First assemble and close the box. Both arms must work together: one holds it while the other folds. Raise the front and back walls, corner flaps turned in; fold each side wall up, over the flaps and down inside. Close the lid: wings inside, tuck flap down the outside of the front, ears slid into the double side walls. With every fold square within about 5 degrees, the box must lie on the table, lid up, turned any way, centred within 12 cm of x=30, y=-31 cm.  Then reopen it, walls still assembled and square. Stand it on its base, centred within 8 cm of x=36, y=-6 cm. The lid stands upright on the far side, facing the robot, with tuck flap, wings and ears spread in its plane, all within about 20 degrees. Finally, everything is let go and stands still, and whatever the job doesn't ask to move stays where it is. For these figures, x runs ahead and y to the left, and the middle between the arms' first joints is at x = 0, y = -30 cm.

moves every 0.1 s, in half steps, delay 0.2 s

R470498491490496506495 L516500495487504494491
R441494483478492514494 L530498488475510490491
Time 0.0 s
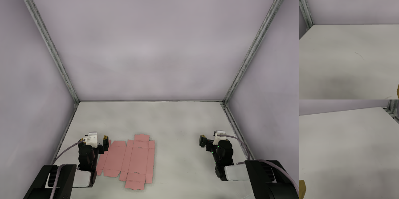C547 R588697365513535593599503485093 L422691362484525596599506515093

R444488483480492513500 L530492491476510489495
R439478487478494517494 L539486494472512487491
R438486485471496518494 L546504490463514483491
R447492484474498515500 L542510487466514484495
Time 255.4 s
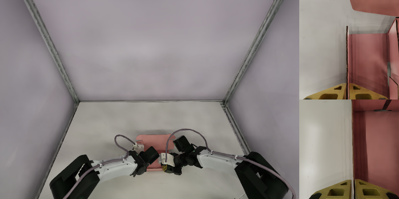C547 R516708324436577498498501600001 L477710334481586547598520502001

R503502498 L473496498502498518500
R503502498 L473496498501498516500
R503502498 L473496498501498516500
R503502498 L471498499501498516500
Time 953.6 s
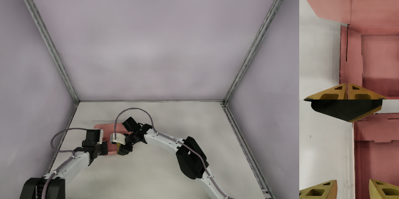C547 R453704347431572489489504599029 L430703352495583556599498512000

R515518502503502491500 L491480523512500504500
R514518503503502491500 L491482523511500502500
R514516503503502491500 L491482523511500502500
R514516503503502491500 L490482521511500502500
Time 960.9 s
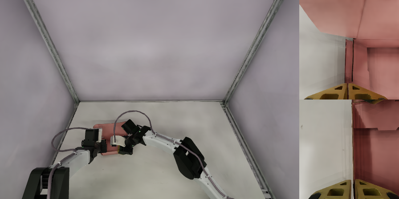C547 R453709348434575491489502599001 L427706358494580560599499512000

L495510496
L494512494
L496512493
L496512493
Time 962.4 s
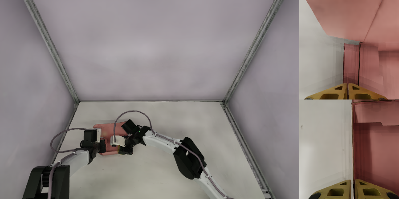C547 R453709348434575491489502599001 L425707359493579561599499512000

L502508492
L503508493
L502508492
L502508492
L503508491
L502508492
L503508493
L502508492
L503508493
L503508493
L503508493
L502508492
L502508492
L503508493
L503508493
L503508493
L503506493
L503504493
L501504494
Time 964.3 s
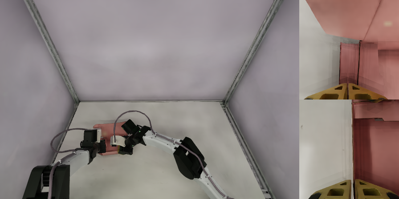C547 R453709348434575491489502599001 L425707358494579561599499512000

L501504494
L501504494
L503496493498500501520
L503488493498500501520
L503488493498500501527
L500488493498498501514
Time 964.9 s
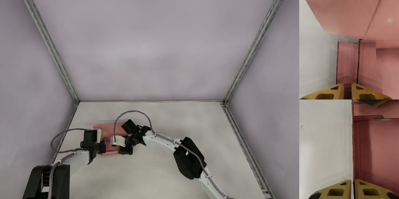C547 R453709348434575491489502599001 L425708358494579561599499512013

L500490496498498501520
L498488497500498500514
L499492498501498502507
L499496498
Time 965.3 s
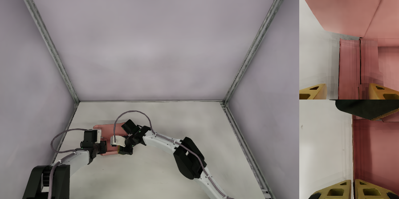C547 R453709348434575491489502599001 L425708358494580560599499512042

L500498500
L497502499
L497506499
L498510501
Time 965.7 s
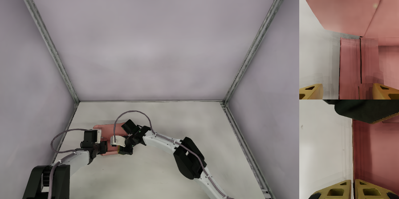C547 R453709348434575491489502599001 L425708357494580560599499512046

L497512502
L498512504
L496504505
L497498507
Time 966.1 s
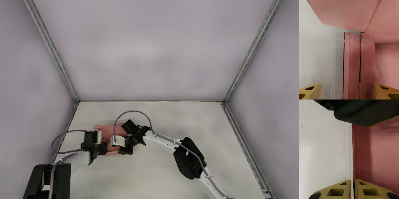C547 R453709348434575491489502599001 L425711357494580559599499512046

L498492508
L498492508
L498492508
L498492508
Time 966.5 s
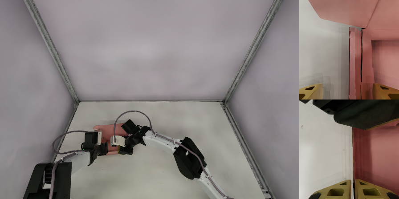C547 R453709348434575491489502599001 L425712357494581559599499512046

L498492508
L498492508
L497492507
L498492508
L497494507
L497494507
L497494507
L499494506
L499494506
L499494506
L499494506
L499494506
L499494506
L499494506
L499494506
L499496506
L498496504
L499496503
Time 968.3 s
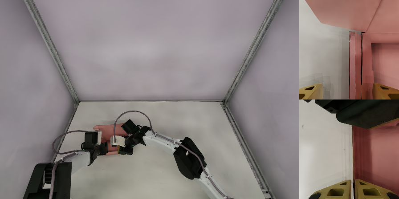C547 R453709347435575491489502599001 L425711357494580560599499512046

hold
hold
L501498502500498500495
L504496502500500500495
L507498503500500500494
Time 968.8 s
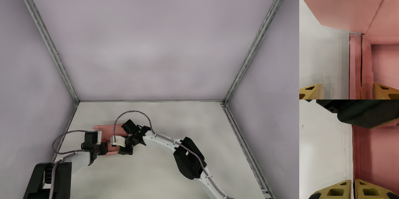C547 R453709347435575491489502599001 L425711357494580560599499512045

L509496503500500500494
L510496505500498500494
L510496505500498500494
L508496505500496500494
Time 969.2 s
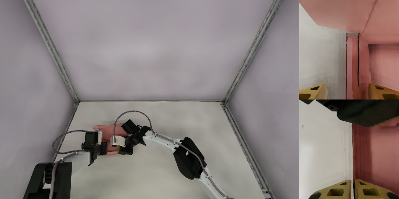C547 R453709347435575491489502599001 L426711357495580560599499511037

L506496506500496500494
L506496506500496500494
L506496506501496502494
L504496507501496502494
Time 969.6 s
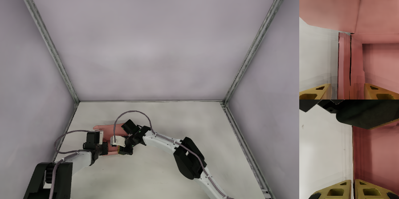C547 R453709347435575491489502599001 L428711357495580560599498511028

L502496506501496502494
L499494506500496500494
L499494506
L499494506
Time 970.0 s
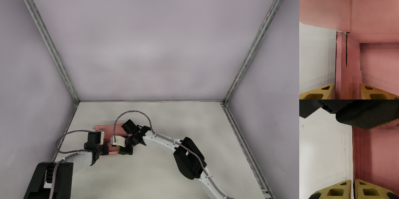C547 R453709347435575491489502599001 L429711357495580560599499511021

L500494507
L500494507
L499494506
L500494507
L499494506
L499494506
L499494506
L500494507
L500494507
L500494507
L499494506
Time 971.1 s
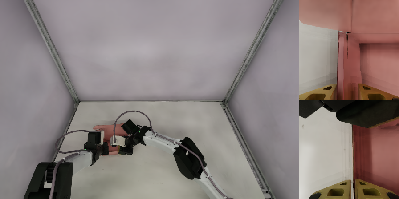C547 R454709347435575491489503599001 L429711357495580560599498511017

L499494506
L499494506
L499496503
L499496503
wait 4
L499500498498500501495
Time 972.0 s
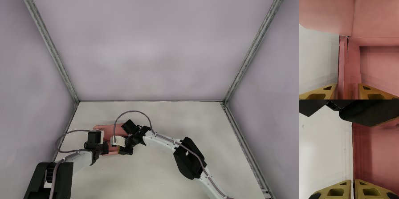C547 R454709347435575491489503599001 L428711358494579561599498512017

L500504496498500501495
L500504496498500501495
L501504497498500501495
L501504497497500499495
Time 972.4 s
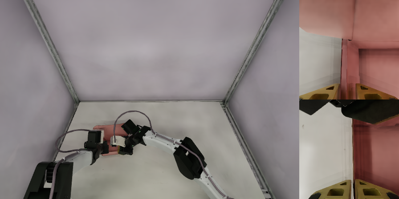C547 R454709347435575491489503599001 L428710359494579561599499512013

L500504496497500499495
L501504497497500499495
L501504497497500499495
L501504497497500499495
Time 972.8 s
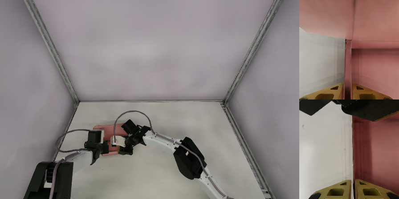C547 R454709347435575491489503599001 L428710359493579561599499512006

L501502497497500499509
L501504497
L501504497
L501504497
L501504497
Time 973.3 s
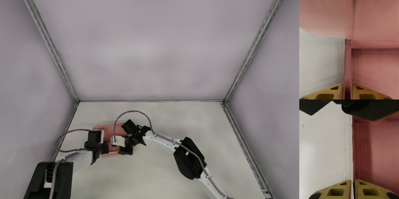C547 R454709347435575491489503599001 L428710359493580560599499512006

L501504497
L501504497
L501504497
L501504497
L501502497
L501502497
L501504497
L501504497
L501502497
L501502497
L501502497
L501502497
L501502497
L501504497
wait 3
L501502497
hold
L501502497
L501502497500500500514
L501502497500500500514
L499502498500502500509
L500498500
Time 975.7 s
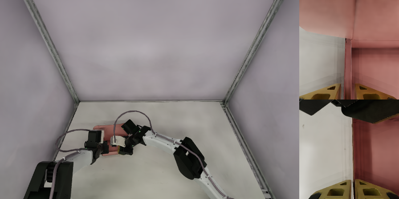C547 R454709347435575491489503599001 L428711358493580559599499513015

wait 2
L502480499
L502464496
L501450494
L503434498507502500500
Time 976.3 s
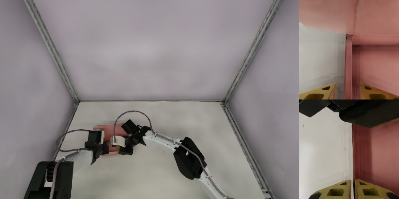C547 R454709347435575491489503599001 L428711357493581558599499513020

L502442503510502501500
L502460503507502500500
L503476501506502501500
L502478503507502500500
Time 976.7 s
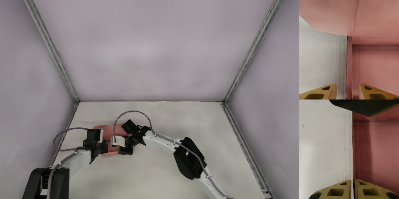C547 R454709347435575491489503599001 L428706356493581558599499513020

L502476506507502500500
L501474509510502501500
L503474508510502501500
L501474509510502501500
L501474509510502501500
L501474509510502501500
L501474509510502501500
L501474509510502501500
L501476509509502499500
